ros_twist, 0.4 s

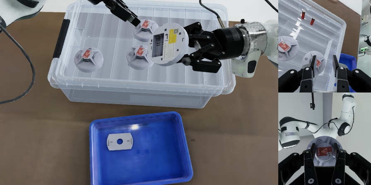R 387 -33 434, -33 94 12, -94 -33 0, 45. L 563 72 354, -7 -72 -69, -88 -28 38, 36. Camera 1 13 910, 50 4 -87, 7 -100 -1

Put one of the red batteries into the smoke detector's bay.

right_twist: {linear: {x: -0.036, y: 0.003, z: 0.012}, angular: {x: 0.15, y: 0.17, z: 0.23}}
right_gripper: {position: 0.005}
left_twist: {linear: {x: 0.041, y: -0.088, z: -0.056}, angular: {x: -0.06, y: -0.16, z: -0.08}}
left_gripper: {position: 0.036}
